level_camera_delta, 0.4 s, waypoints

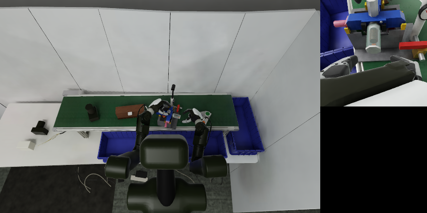R 146 1178 595, -78 61 12, 23 11 97, 60, tips -8 108 175, -8 186 179, -15 118 112, -34 121 109, -54 124 107. L 39 1125 626, 82 54 -20, 24 -1 97, 50, tips 6 117 171, 9 187 173, 20 125 109, 38 127 108, 58 129 106. Camera 1270, -2 86 51, 100 2 0

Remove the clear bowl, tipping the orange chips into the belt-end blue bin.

R497499501501500500497t500500500i500500500 L501503498499501500496t500500500
